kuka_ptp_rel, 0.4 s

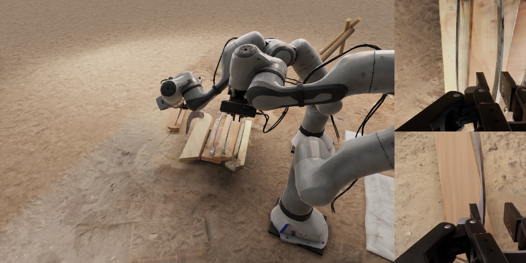R joints 15 42 17 -81 -56 105 -41, 697 -70 171, 25 -62 -74, -97 -14 -21, 29. L joints 12 -50 -25 -153 -35 108 86, 315 85 329, 7 -26 -96, 98 17 3, 18. Camera 110 861 943, 34 -67 -66, -89 -45 -1

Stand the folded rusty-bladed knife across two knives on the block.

R: PTP_REL {A1 -1.20, A2 1.35, A3 -1.44, A4 -1.10, A5 -0.92, A6 3.28, A7 0.43}
R: GRIP(29.6)
L: PTP_REL {A1 0.06, A2 -0.02, A3 0.01, A4 0.05, A5 0.05, A6 -0.13, A7 0.01}
L: GRIP(18.2)
